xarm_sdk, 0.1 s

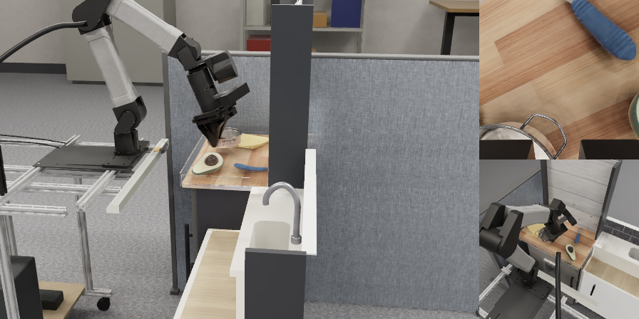R 229 28 41, 39 -1 -92, -42 -89 -16, 5. Camera 474 -1363 513, -12 93 -35, 99 13 0
arm.set_servo_cartesian([228.9, 27.6, 40.9, -170.0, -20.5, -28.7])
arm.set_gripper_position(54)

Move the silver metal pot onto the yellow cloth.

arm.set_servo_cartesian([230.7, 27.4, 48.7, -169.7, -21.0, -28.9])
arm.set_gripper_position(0)
